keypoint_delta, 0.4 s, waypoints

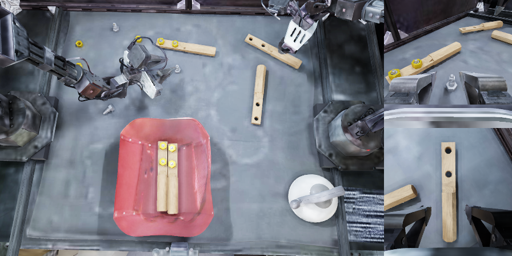R 277 756 503, -21 97 13, 54 1 84, 48. L -66 777 444, 76 33 56, 59 0 -81, 31. Camera 831, 0 95 30, 100 0 0

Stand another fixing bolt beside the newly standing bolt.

R500500500502500504497500496 L478441481469550514449550509
